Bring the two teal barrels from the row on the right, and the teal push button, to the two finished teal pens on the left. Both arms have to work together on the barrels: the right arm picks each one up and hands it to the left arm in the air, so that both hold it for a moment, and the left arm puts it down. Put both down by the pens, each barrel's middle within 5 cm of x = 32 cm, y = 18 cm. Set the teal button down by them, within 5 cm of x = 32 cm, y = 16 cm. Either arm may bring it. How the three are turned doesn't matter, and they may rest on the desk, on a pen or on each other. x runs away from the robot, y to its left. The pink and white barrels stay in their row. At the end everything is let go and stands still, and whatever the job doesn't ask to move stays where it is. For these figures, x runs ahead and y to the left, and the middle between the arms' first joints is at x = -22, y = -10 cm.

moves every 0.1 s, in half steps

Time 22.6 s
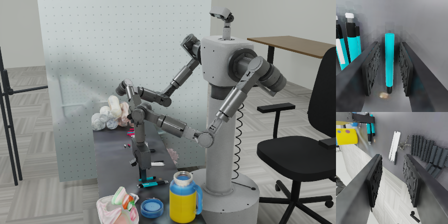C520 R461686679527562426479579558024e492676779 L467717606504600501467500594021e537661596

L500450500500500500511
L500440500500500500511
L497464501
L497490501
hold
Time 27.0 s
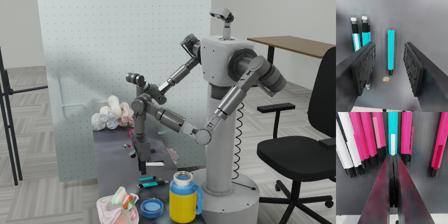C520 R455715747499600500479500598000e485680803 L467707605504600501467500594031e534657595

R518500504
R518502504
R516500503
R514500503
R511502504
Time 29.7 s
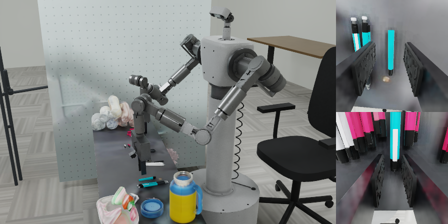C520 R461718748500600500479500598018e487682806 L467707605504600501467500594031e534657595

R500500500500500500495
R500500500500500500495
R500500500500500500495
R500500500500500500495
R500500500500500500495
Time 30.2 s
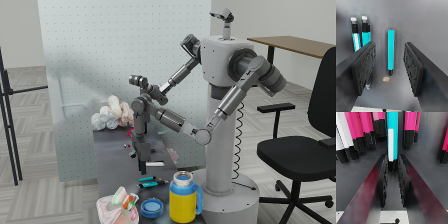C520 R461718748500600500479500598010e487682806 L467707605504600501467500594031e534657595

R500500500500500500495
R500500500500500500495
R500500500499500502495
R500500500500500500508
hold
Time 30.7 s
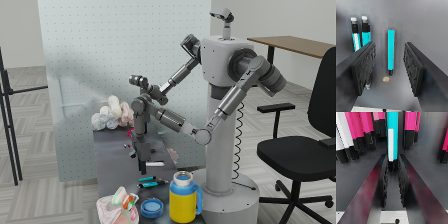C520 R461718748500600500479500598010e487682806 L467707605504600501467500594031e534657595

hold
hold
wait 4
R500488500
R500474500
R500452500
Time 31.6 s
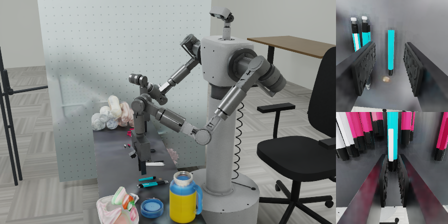C520 R461716749500600501479499598010e486681805 L467707605504600501467500594031e534657595

R499436497e465472485
R499460497e474480495
R498488499
hold
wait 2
R502500484494498498500e503502497
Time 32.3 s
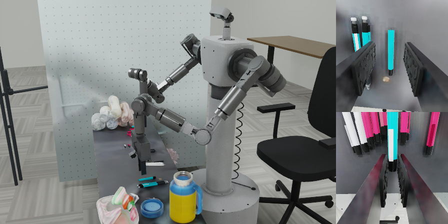C520 R460708748500600500478500598010e482677802 L467707605504600501467500594031e534657595

R505500434479492493500e511504481
R511496374461486484500e519506458
R519484326446484479500e530506441
R524466301436486477500e536504430
R525448292432490476500e541502426
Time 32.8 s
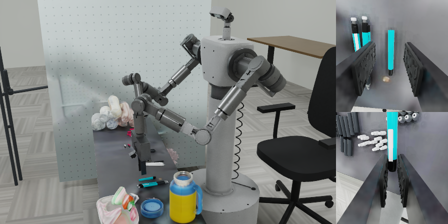C520 R463705714515592464470539587010e487678792 L467707605504600501467500594031e534657595

R521436306434494476500e541500427
R512434335442500479500e539498438
R508444377455504484500e532498452
R505464427472504490500e521498471
R501486473489502494500e508498488
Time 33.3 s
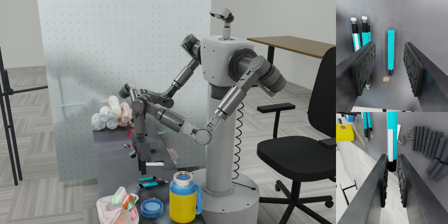C520 R466690676528563427479578559010e496678778 L467707605504600501467500594031e534658595

R500496494
hold
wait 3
L495504537511502504500e503510510
L481508625541506515500e516536533
L470494721575508527500e533564563
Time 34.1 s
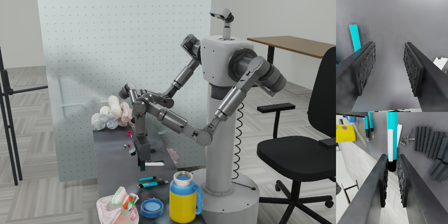C520 R466690676528562427480578559010e496678777 L465707617499599514469486594031e535660598

L470452763596504534500e549578583
L476406740598496535500e556576588
L484388677585490530500e553562578
L493416597555492519500e537540551
L501466534521496507500e516516521
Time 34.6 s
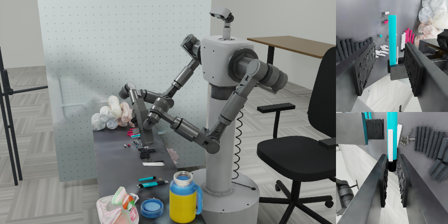C520 R466690676528562427480578559010e496678777 L459687669474558577481419555031e548677617

L500494506
hold
hold
hold
L495508509501500498500e498500499
L487524525502498494500e499500502
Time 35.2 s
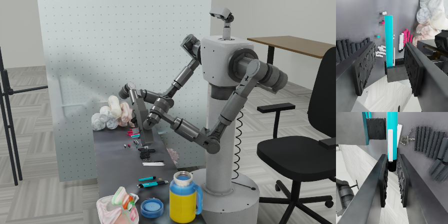C520 R466690676528562427480578559010e496678777 L458688671473557577480418554031e548677618

L485526529502496494500e501502503
L493514514e502502501
L499504504
hold
hold
hold
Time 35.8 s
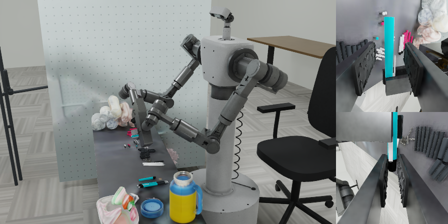C520 R466690676528562427480578559010e496678777 L457690674473557577478418553031e548677618

L500500500500500500469
L500500500500500500469
L498500499500500500487
L498500499500500500489
L500500500500500500489
L502500501500500500489
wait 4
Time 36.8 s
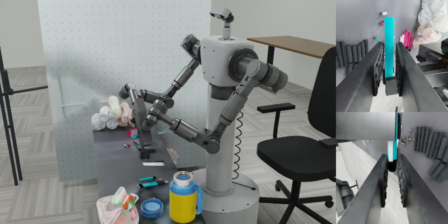C520 R466690676528562427480578559010e496678777 L457690674473557577478418553012e548677618

R500500500500500500514
R500500500500500500513
hold
hold
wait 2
R493484521
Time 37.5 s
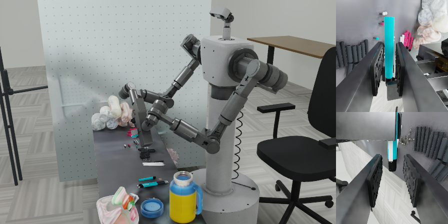C520 R466690676529562427480578559023e496678777 L457690674473557577478418553012e548677618

R484468539
R487478525
R497494508
hold
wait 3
R495504513505498504500e494498506
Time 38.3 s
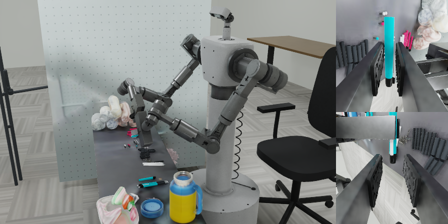C520 R464686680528562427480579559023e493677779 L457690674473557577478418553012e548677618

R483514553517496512500e476494521
R466524607534496523500e455490541
R449526654547498529500e441484558
R437520682554502532500e433478568
R436510692556506533500e435474570
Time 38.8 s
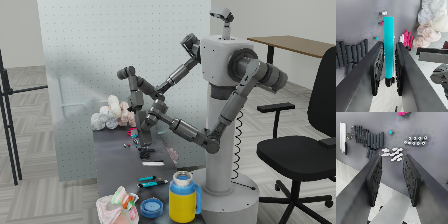C520 R454691716512589457464545582023e481674791 L457690674473557577478418553012e548677618

R443500684553510530500e445472565
R455492650543512522500e457476555
R473490592525508513500e473484535
R489494536509504505500e491494514
R497500508
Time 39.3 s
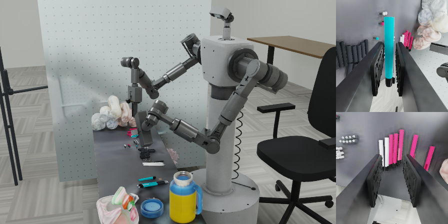C520 R446690742497598481466517592023e473669801 L457690674473557577478418553012e547677617

hold
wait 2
L507524481485504495490e488488485
L523580423450514480490e461462448
L538620327411518464490e438428412
L545602236388510456490e431404397
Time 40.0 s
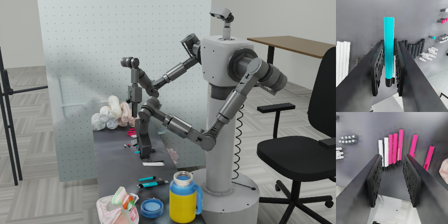C520 R446690742497598481466517593023e473669801 L462706657490583554473445579012e541670608

L542544209393500462490e442402407
L527498287426496476490e465430439
L509488410469498491490e485468476
L500496483
hold
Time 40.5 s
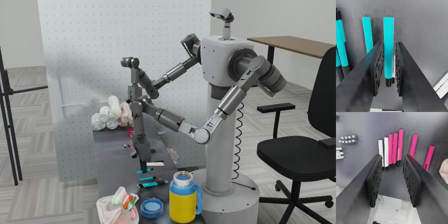C520 R446690742497598481466517593023e473669801 L468711614508600502467500594012e533656595

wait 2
L500512500
L500524500
L502528501
L502522501
L501514498
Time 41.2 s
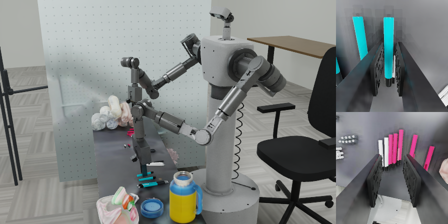C520 R446690742497598481466517593023e473669801 L468716614508600503467500594012e534658595

L501512498
L500512500
L500508500500500500514
L500502500500500500508
hold
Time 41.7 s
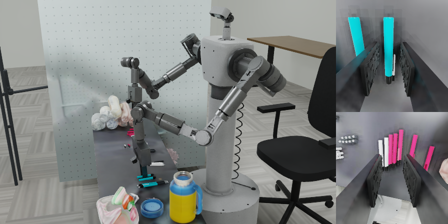C520 R446690742497598481466517593023e473669801 L468717614508600503467500594021e535658595

hold
hold
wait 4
L500482500
L500464500
L500450500500500500511
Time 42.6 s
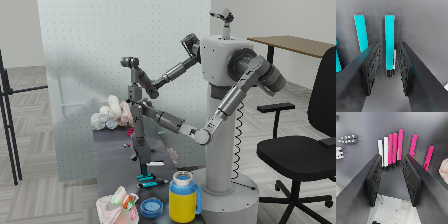C520 R446690742497598481466517593023e473669801 L469713614508600502467500595024e534657595

L498440499500500500511
L498464499
L498490499
hold
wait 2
L493504521501508503500e496500511
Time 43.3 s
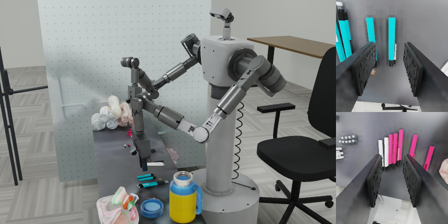C520 R446690742497598481466517593023e473669801 L468707614507600502468500595031e531654596

L476514574502528507500e485500537
L455524643500554513500e471500570
L446526699500576519500e465496598
L450520735500588523500e466492613
L461508745501590526500e471488617
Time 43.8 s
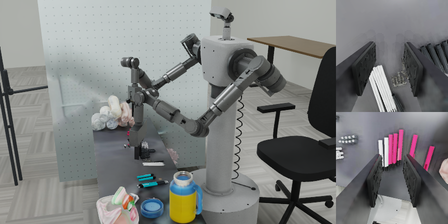C520 R446690742497598481466517593023e473669801 L457712659493600503530500596031e525654615

L476496729499582525500e478484609
L487490686498564523500e485484588
L494490617501540515500e493490555
L500496547500516506500e499498521
L502500507
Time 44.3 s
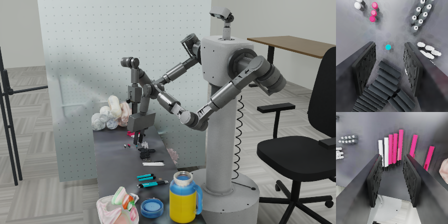C520 R446690742497598481466517593023e473669801 L454711693481598508565507576031e522651632

hold
hold
hold
L494506500500500500489
L487512502500500500489
L491516501
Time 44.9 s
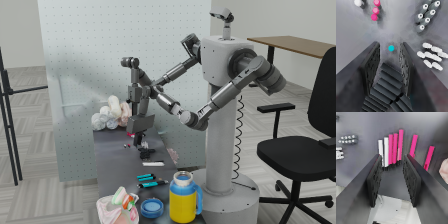C520 R446690742497598481466517593023e473669801 L453713692481598507565507576021e522651633

L497516501e516522521
L500518500e519526524
L501520503
L500510500
hold
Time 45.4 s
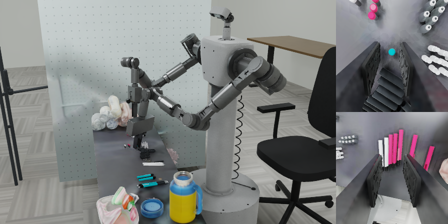C520 R446690742497598481466517593023e473669801 L452716692481598507565507576021e524654636

L500500500500500500479
L499500502500500500479
L500500500500500500495
L500500500500500500495
L500500500500500500495
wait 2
L500490500
L500480500
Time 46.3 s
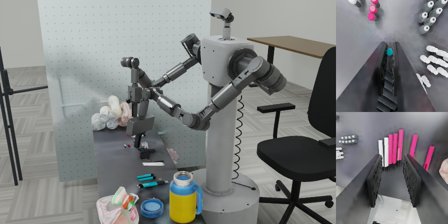C520 R446690742497598481466517593023e473669801 L453716692481598507565507576005e524654636

L500442500
L499406502e480468508
L497436501e488480509
L499482502
hold
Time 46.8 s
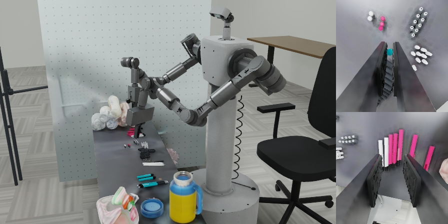C520 R446690742497598481466517593023e473669801 L452702693481598508565507576005e522650636

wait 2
L500504483e503506486
L502518441503498497495e509518450
L509532386504498495495e520534407
L517538338e536542370
L527534310501498498495e550540348
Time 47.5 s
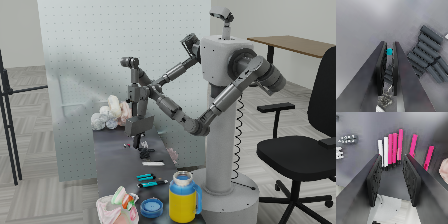C520 R446690742497598481466517593023e473669801 L455708667483598510565504576005e527656616

L537524296e563530340
L546510300499498502495e572518345
L548500324497500503495e572508364
L543494362e560498396
L530492417497500501495e539496439
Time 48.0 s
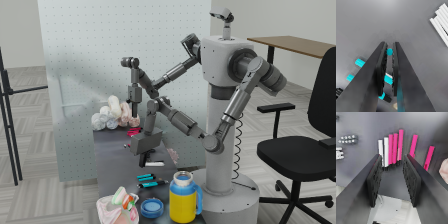C520 R446690742497598481466517593023e473669801 L465709623482598508564506576005e542660583

L513496469e517498476
L502500494
hold
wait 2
L500512500
L500524500
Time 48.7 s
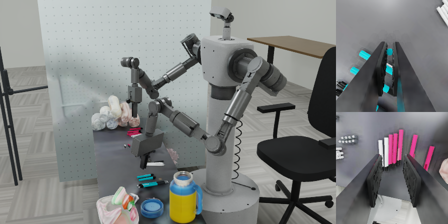C520 R446690742497598481466517593023e473669801 L466710621481598508564506576005e545660581

L502530501
L500522500
L500516500
L500512500
L500512500
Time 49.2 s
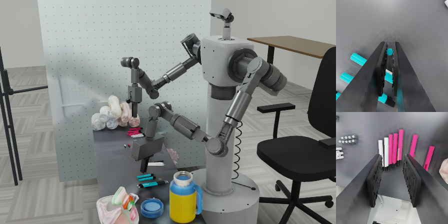C520 R446690742497598481466517593023e473669801 L466715622481598508564506576005e546662581

L500512500
L500508500500500500514
L500502500500500500511
hold
hold
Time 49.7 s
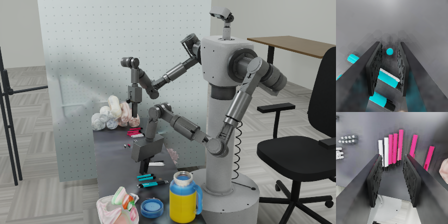C520 R446690742497598481466517593023e473669801 L466717622481598508564506576016e546662581

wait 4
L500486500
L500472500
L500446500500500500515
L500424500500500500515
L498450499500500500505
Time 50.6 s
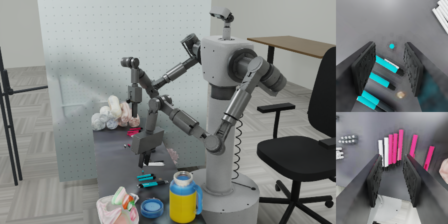C520 R446690742497598481466517593023e473669801 L467707621482598508565506576031e543659580

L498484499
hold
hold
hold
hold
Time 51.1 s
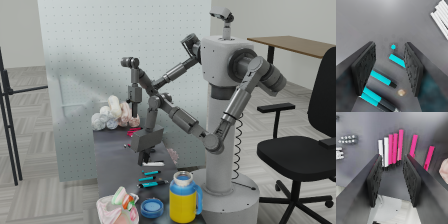C520 R446690742497598481466517593023e473669801 L466704621481598508565506576031e542657580

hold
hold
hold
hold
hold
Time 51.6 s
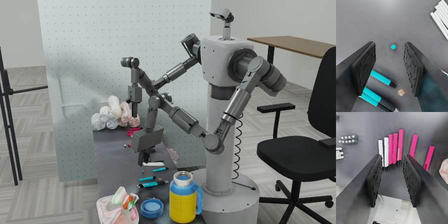C520 R446690742497598481466517593023e473669801 L466704621481598508565506576031e542658580

hold
L502502501500498500500e502504501
L507504505501490498500e503510510
L514508507502478494500e502516518
L522512510503468492500e503524527
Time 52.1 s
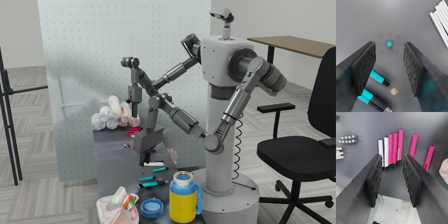C520 R446690742497598481466517593023e473669801 L468705622483598507555504583031e543660583

L529516513503460491500e507530534
L533518516503452491500e507534541
L536516517502448488500e507534545
L541516517502446488500e508534548
L543516515502446488500e512534549
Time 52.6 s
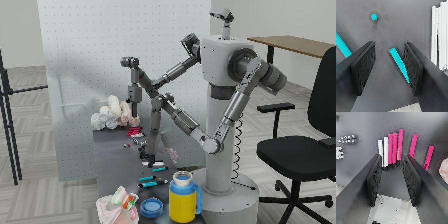C520 R446690742497598481466517593023e473669801 L478709626491600503511498599031e544668594

L544516514502446488500e513532547
L541512515500448489500e512528545
L538510513499454491500e511524540
L532510511498462493500e511520536
L525508507500472494500e508516526
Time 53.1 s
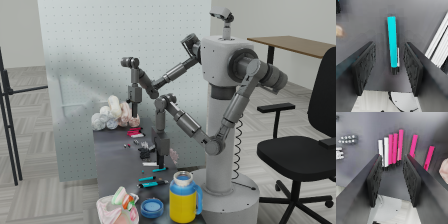C520 R446690742497598481466517593023e473669801 L487712629499600500471500596031e547674603

L516504503499484496500e505508517
L506500502501494498500e502502507
hold
hold
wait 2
L506508506500498500495
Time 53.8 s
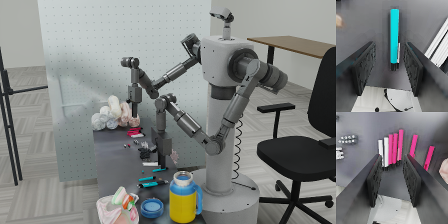C520 R446690742497598481466517593023e473669801 L489712629501600500464500593031e548675605

L512516513500498500495
L512516513500498500495
L506516506500500500495
L501516503
L500516500
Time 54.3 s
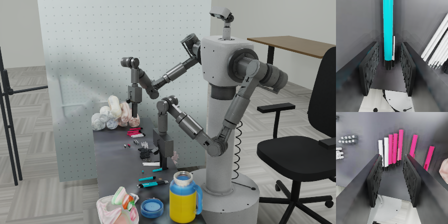C520 R446690742497598481466517593023e473669801 L491716632501600501464499593023e550678607

L500516500
L500510500500500500495
L500502500500500500495
L500500500498500499495
L500500500500500500495
